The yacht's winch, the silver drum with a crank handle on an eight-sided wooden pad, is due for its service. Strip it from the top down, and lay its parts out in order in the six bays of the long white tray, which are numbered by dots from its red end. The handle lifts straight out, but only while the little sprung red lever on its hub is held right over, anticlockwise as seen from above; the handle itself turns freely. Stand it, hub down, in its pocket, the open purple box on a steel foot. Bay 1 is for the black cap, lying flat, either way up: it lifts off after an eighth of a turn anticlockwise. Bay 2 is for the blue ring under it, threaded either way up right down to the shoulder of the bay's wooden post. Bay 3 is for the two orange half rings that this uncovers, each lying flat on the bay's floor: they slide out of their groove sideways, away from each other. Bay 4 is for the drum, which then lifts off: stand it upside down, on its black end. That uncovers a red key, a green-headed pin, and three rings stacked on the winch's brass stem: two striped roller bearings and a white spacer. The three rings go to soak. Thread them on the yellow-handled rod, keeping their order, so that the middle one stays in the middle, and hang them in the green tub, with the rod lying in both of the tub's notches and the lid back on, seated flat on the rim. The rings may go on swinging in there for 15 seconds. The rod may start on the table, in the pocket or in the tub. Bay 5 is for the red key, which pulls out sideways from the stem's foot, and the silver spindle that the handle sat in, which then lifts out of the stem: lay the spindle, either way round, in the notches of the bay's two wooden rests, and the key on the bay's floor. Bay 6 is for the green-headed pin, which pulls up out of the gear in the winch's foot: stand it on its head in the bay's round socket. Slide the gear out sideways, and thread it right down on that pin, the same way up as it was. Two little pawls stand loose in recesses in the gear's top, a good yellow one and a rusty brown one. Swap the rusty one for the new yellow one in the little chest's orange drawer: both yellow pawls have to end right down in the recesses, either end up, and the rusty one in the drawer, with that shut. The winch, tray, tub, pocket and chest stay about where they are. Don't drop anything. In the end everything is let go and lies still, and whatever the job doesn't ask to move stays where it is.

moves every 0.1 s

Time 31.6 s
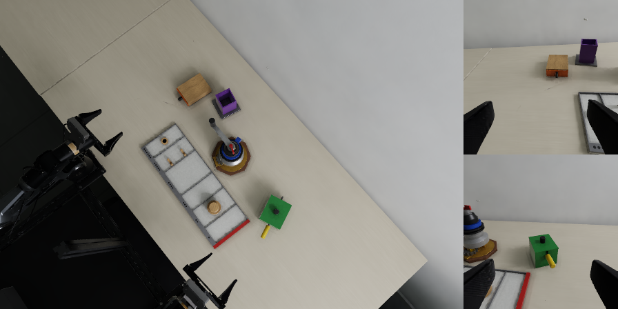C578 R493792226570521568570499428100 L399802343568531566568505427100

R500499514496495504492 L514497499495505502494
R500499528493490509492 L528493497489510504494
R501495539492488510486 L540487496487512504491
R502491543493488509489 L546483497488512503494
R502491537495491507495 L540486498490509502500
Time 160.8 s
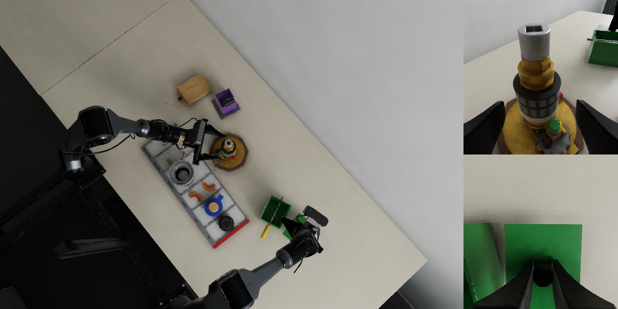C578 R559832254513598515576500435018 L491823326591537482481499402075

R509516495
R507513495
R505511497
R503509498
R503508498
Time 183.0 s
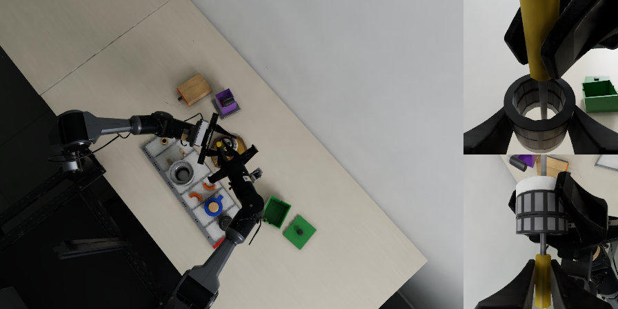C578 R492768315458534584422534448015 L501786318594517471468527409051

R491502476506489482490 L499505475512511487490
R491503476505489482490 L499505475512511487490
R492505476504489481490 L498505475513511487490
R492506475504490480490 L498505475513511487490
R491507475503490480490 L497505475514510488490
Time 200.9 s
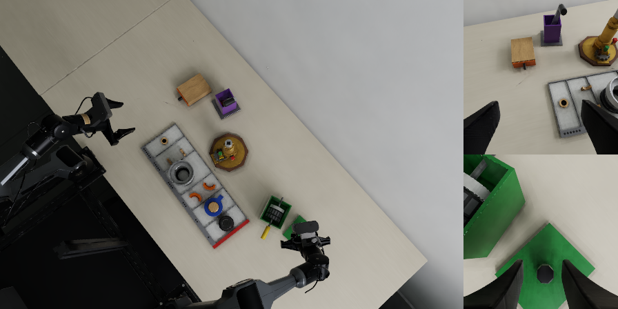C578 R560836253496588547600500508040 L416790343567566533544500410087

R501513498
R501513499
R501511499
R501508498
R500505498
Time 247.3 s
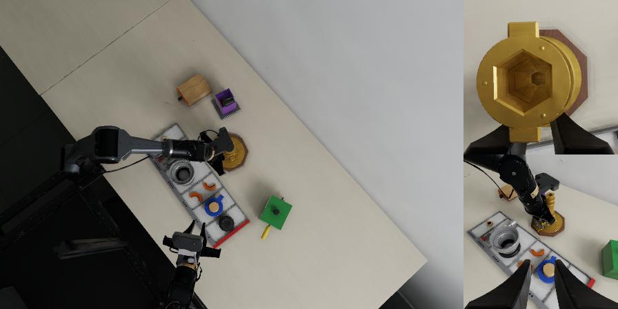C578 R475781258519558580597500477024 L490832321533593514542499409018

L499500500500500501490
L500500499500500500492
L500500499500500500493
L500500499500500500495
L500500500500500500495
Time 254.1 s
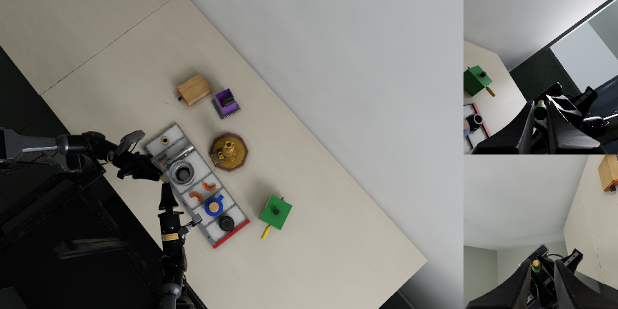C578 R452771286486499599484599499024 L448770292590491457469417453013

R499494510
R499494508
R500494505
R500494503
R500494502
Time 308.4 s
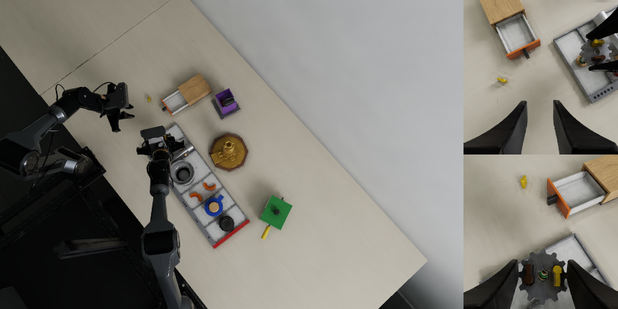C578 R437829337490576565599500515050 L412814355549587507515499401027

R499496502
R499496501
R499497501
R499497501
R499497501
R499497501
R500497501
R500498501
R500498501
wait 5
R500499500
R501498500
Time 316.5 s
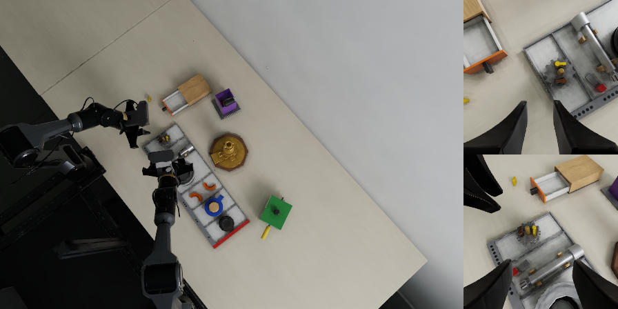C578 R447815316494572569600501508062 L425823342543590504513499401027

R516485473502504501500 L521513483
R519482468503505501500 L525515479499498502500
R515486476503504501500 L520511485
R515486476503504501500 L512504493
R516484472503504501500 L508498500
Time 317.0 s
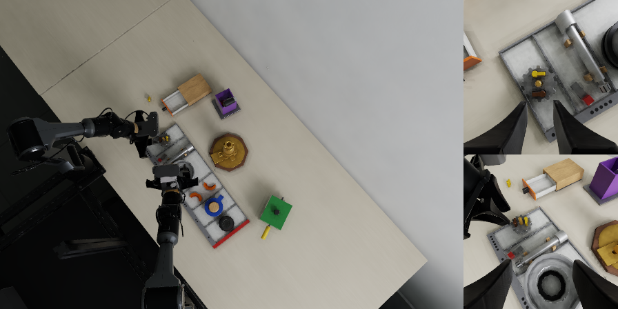C578 R452808304497569572600501503062 L431828335539592503513498401027

R519482467503505501500 L507495503
R515486476502504500500 L506495503
R515486476502504500500 L506496503
R516486472502504500500 L506496503
R518484465502505500500 L505496502
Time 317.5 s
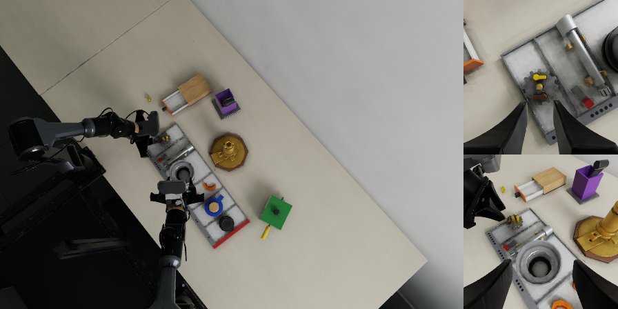C578 R459800292501565576600502498062 L432828336540592504514498401027

R514490473500504500500 L503498501
R514491472500504500500
R516490469500505500500
R518487464500505500500
R514491472499504500500
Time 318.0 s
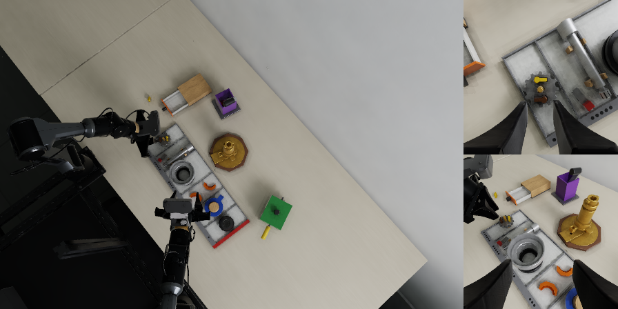C578 R465792280506561579600501491062 L432827336541591505514499401027

R513491472499504500500
R515490469500505500500
R516488466500506500500
R513491472499505500500
R510494476499504500500
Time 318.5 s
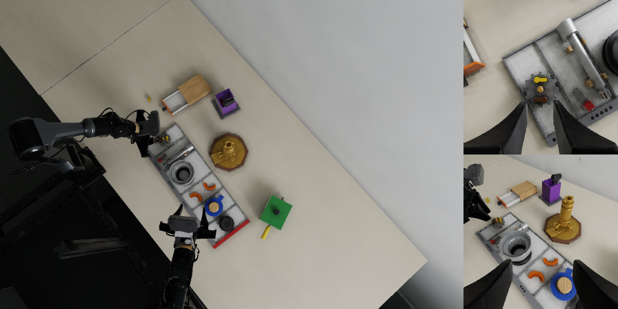C578 R471785269512558580599501485062 L432827336541591505514499401027

R509495478499504500500
R508496480499504500500
R507497483499503500500
R506499486498503500500
R505500488
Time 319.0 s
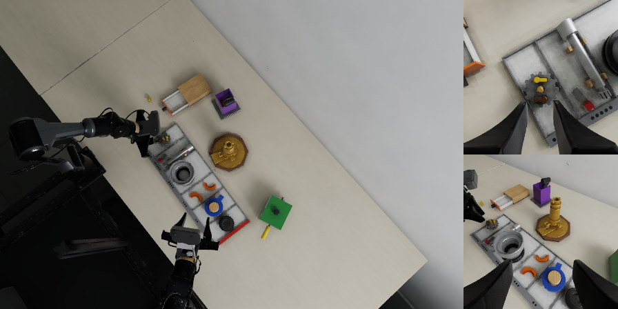C578 R474782262517556581598500480062 L432827336541591505514499401027

R504501489498502500500
R504501490
R503501491499502501500
R503501491
R502502493
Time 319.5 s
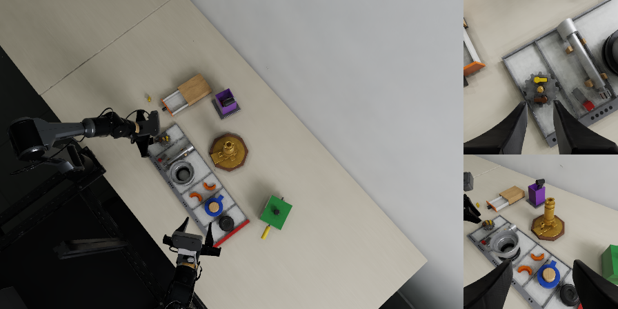C578 R475780259519555581597499477062 L432827336541591505514499401027

R500504496
R499504498
R499504498
R499504499
R499504499
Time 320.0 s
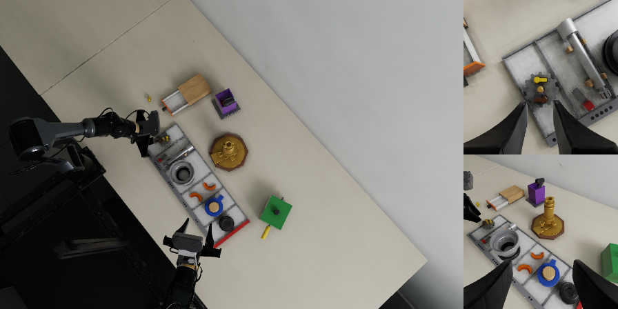C578 R475780259519556581597500477062 L432827336541591505514499401027

R500503499
R500502499
hold
hold
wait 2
L502506500
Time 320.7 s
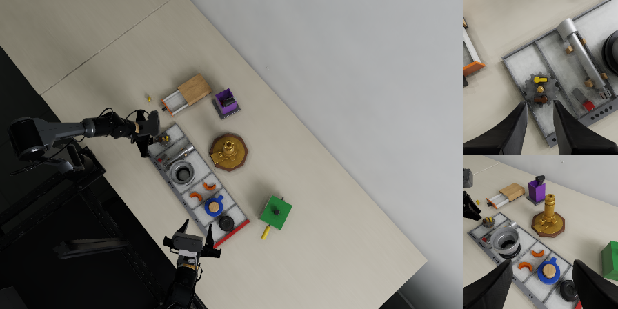C578 R475781258519557580597500477062 L432828336541591505514499401027

L504512501
L505514501500499500500
L503514500
L501513499
L499512498
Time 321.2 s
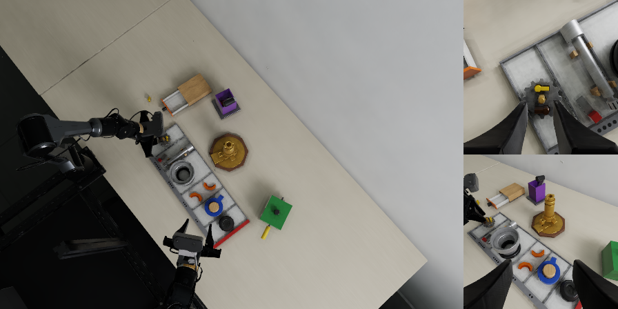C578 R475781258519557580597500477062 L435832336541591505515499401027

L499511498
L498511498
L498511499
L497508498
L497506498
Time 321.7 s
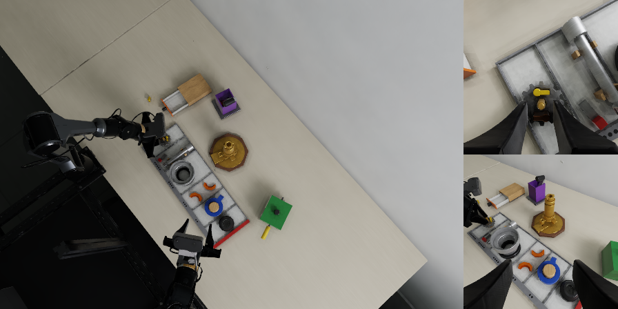C578 R475781258519557580597500477062 L436835337542591506515499401027

L496504498
L496503498
L496503498
L496503498
L496503498
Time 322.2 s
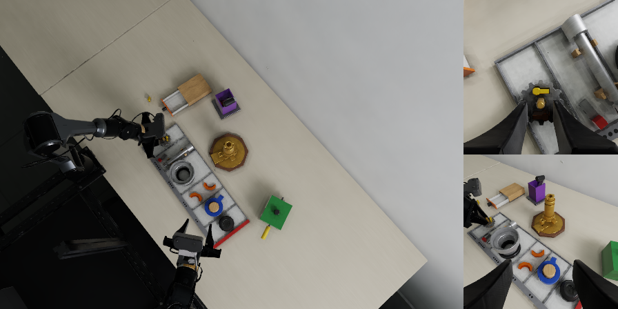C578 R475781258519557580597500477062 L435835336541591505515499401027

L498502499
hold
hold
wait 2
L500500500500499500495
L500500500500499500495
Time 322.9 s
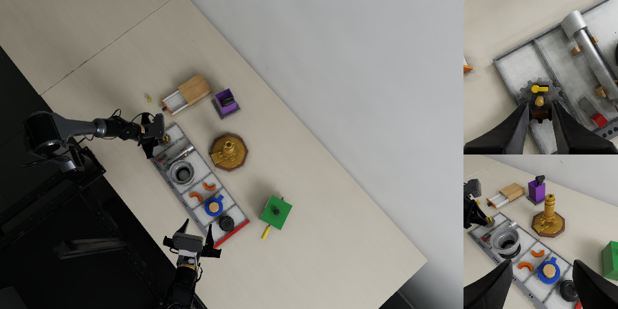C578 R475781258519557580597500477062 L435836336541591505516499401024

L500499500500500500492
L500499500500500500492
L500500500500500500492
L500500500500500500493
L500500500500500500495
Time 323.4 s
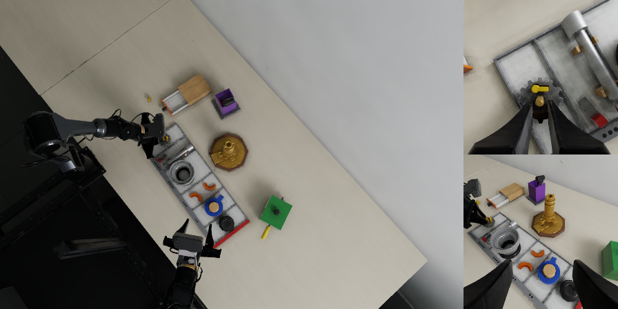C578 R475781258519557580597500477062 L435836336541591505516499401016

L500500500500500500495
L500499500500500500506
hold
hold
hold
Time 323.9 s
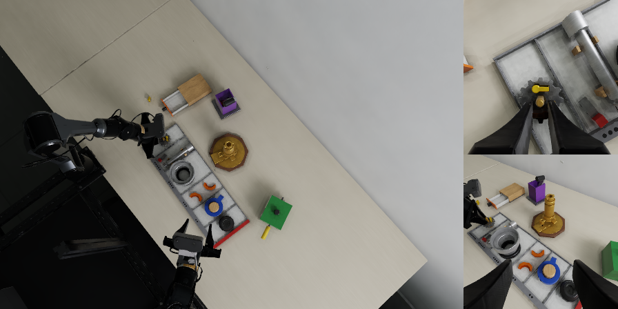C578 R475781258519557580597500477062 L435836336540591505516499401016

L500493500
L500486500
L503471507500497500500
L505459515500495500500
L508464528500490499500
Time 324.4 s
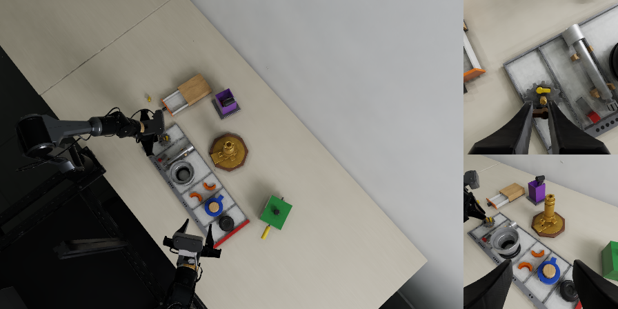C578 R475781258519557580597500477062 L436828338539592506518499402016

L510475538500487499500
L512482542500485499500
L512492543500485500500
L511499544499485500500
L510503543499486500500
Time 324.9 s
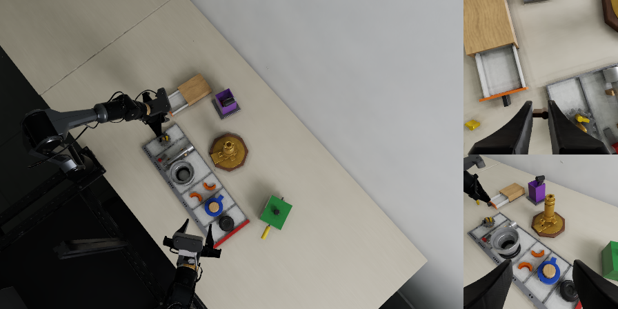C578 R475781258519557580597500477062 L441823355539591515537499407016

L510508542499486500500
L510512541500486500500
L510513539500486500500
L508508529501490499500
L507509524501493498500
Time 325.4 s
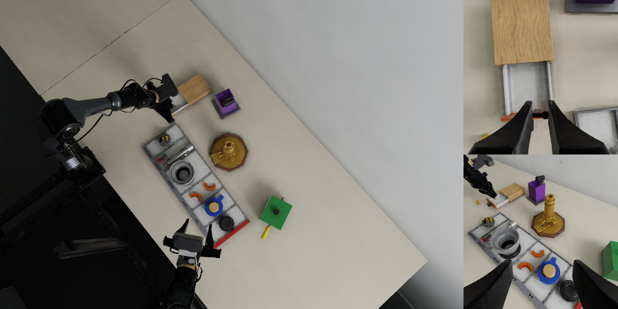C578 R475781258519557580597500477062 L445829367534592519551499414016

L507511520501494498500
L507512519501495498500
L506508516501495498500
L504507512502497498500
L503506509502498498500
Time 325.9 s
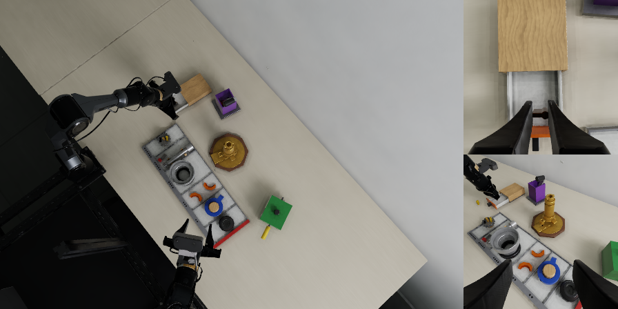C578 R475781258519557580597500477062 L446834371533592520556498417016

L503506508
L501507506
L500508505
L500509504
L499508504
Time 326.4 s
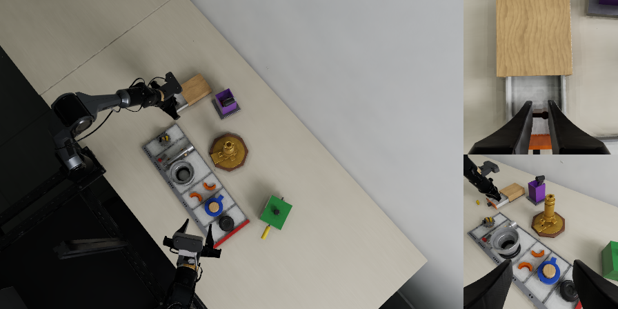C578 R475781258519557580597500477062 L447837372534592522556499417016

L499505504
L499502503
L499501503
L499501503
L499501503
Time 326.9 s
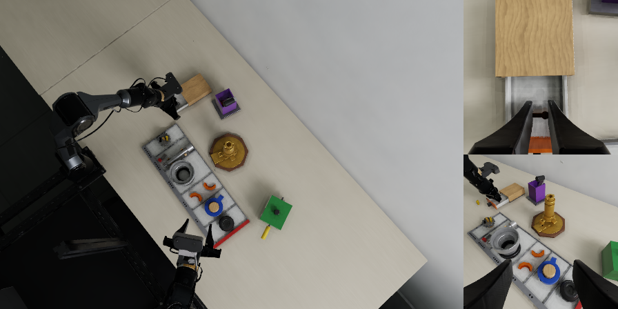C578 R475781258519557580597500477062 L447838373534591522556499417016

L499501503
hold
hold
hold
hold
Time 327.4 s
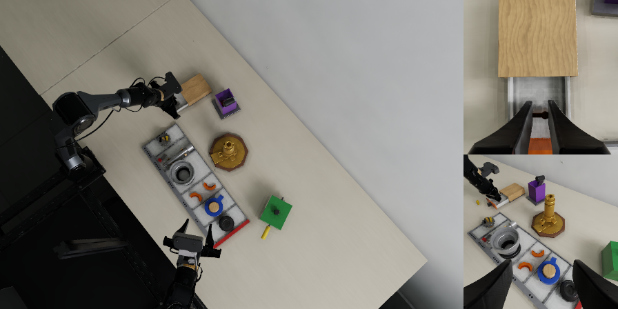C578 R475781258519557580597500477062 L447838373534591522556499417016

L500500500500500500514
L500500499500500500511
L495483496499500502505
L491466493497500504500
L484469488496500506500
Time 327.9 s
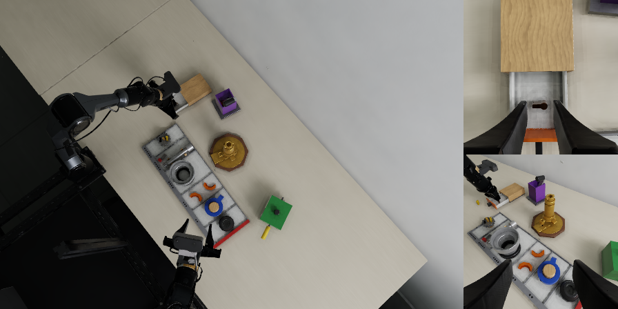C578 R475781258519557580597500477062 L445834371532593520556499417027

L483479488496500506500
L483490490496499506500
L484495490496499506500
L485497491497499505500
L487497492498499504500
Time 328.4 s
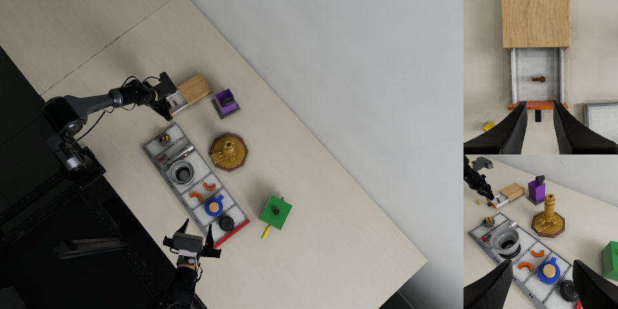C578 R475781258519557580597500477062 L439832368525596515557498418027

L488496493498500504500
L489496494498500504500
L489496494498500504500
L489496494498500504500
L492496496
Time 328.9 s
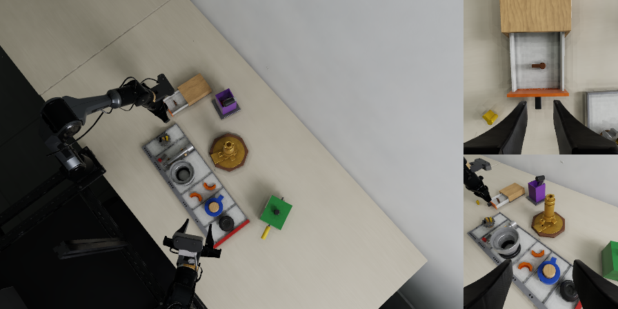C578 R475781258519557580597500477062 L436832366521597513556498417027

L494495497
L496495499
L496495499
L497495499
L497495499
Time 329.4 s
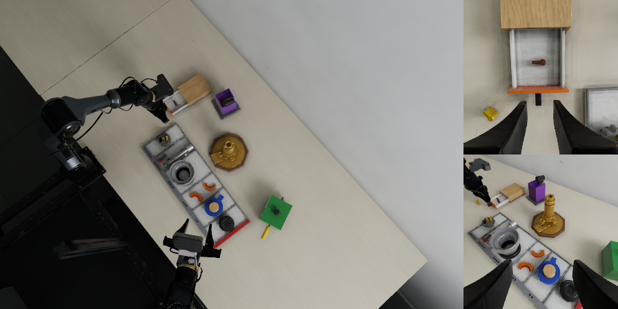C578 R475781258519557580597500477062 L436831365520597512556499417027

L497496499
L499498500
hold
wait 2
L501508501
L501515502
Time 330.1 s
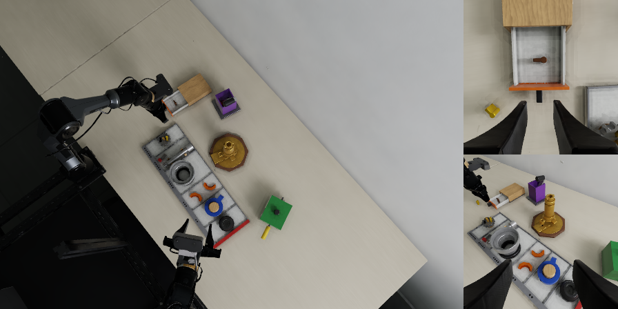C578 R475781258519557580597500477062 L435831365520597512557499418027

L501519503
L502517503
L502516502
L502515502
L502515501
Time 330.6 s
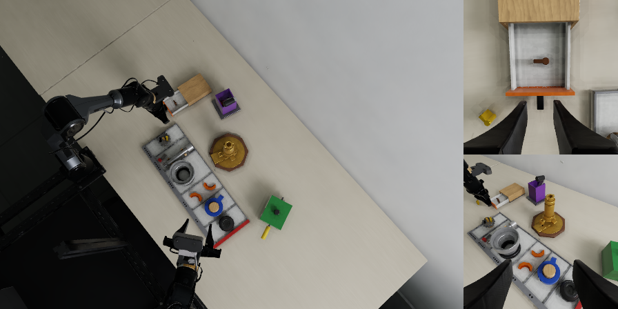C578 R475781258519557580597500477062 L435836366520597513557499418027

L501515501
L501515501
L502515501
L502513501
L501510501
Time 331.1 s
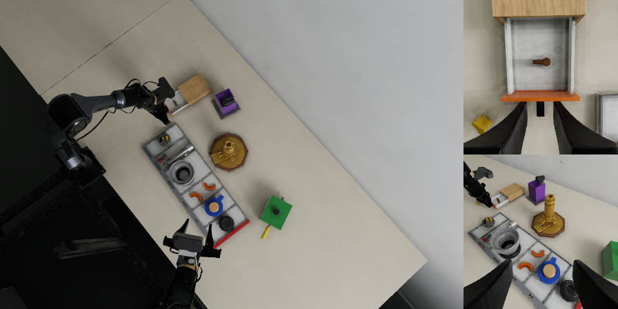C578 R475781258519557580597500477062 L435839366520597513557499418027

L501508501
L501506501
L501506500
L501506500
L501506500
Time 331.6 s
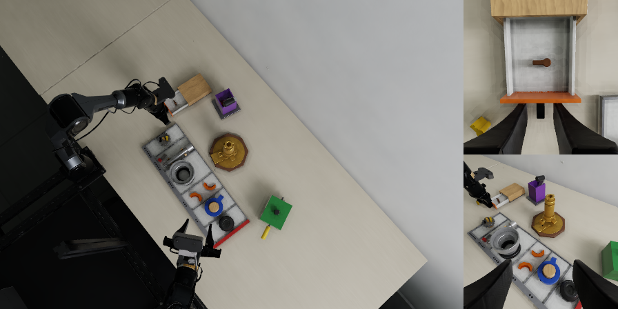C578 R475781258519557580597500477062 L435840366520597513557499418027

L501505500
L501503500
hold
hold
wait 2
L500500500500500499495
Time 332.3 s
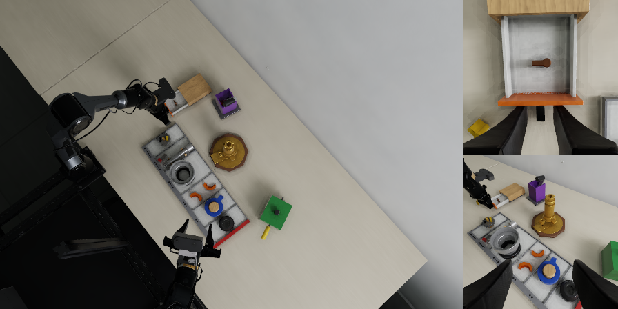C578 R475781258519557580597500477062 L436841366520597513557499418026

L500500500500500499495
L500499500500500499490
L500499501500499500490
L499499501500500500490
L500499500500500500493
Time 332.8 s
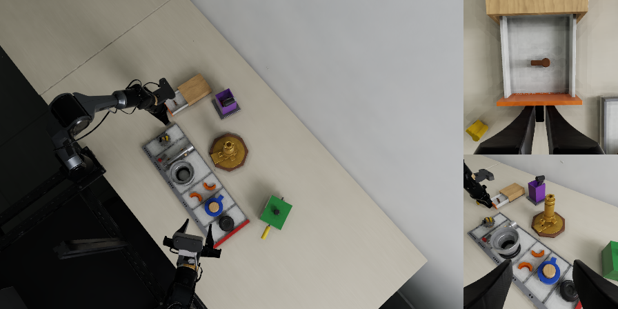C578 R475781258519557580597500477062 L436841366520597513557499418009

L500499500501500500494
L500499500500500500495
L500499500500500500495
L500499500500500500495
L500499500500500500505
hold
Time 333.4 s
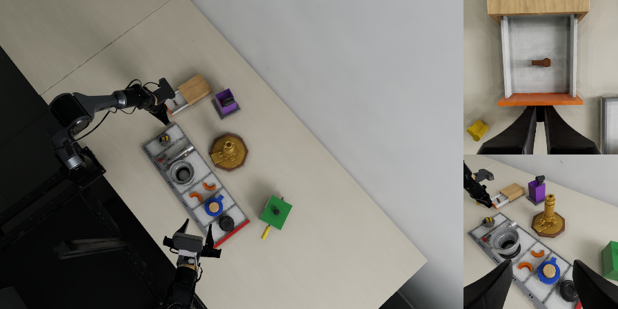C578 R475781258519557580597500477062 L436841366520597513557499418008

hold
hold
L509499506
L517499512
L524498517
L525498518
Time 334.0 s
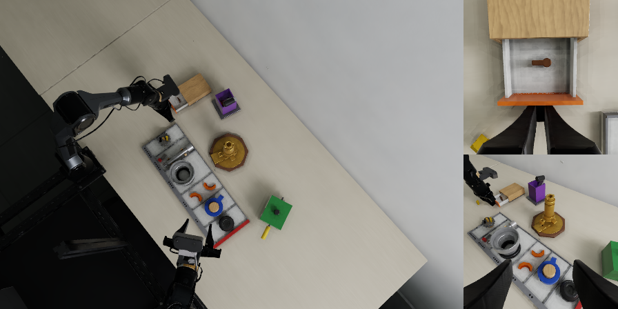C578 R475781258519557580597500477062 L440841370520597512556499417008

L519499513
L517499511
L516499509
L515499509
L513499508
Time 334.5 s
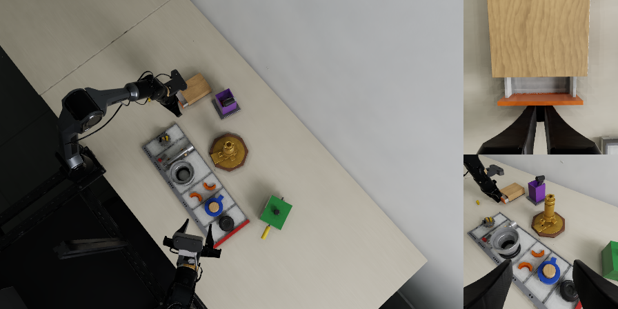C578 R475781258519557580597500477062 L446841374520597512556499417008

L511499506
L510499505
L510499505
L510499505
L510499505
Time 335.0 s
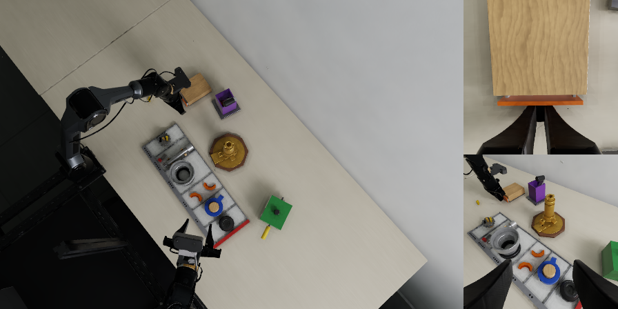C578 R475781258519557580597500477062 L449841376520597512556499417008

L508499504
L505500502
L504500501
L503500501
L503499500
L503500500
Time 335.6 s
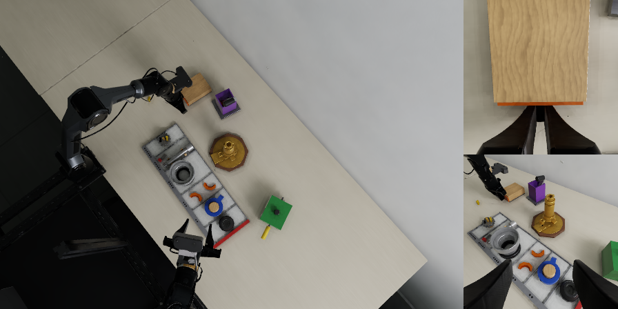C578 R475781258519557580597500477062 L450841377520597512557499418008

L503500500
hold
hold
hold
hold
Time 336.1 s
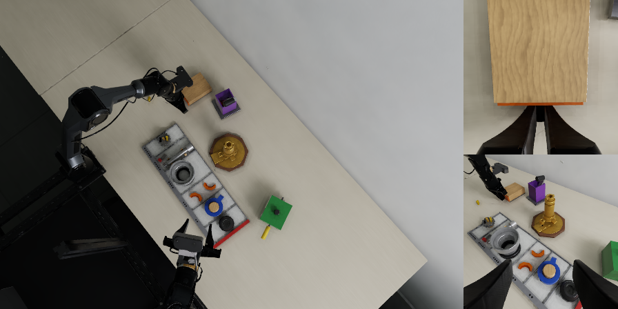C578 R475781258519557580597500477062 L451841377520597512557499418008

L500500500501500500522
L500500500501500500522
L500500500501500500512
hold
hold
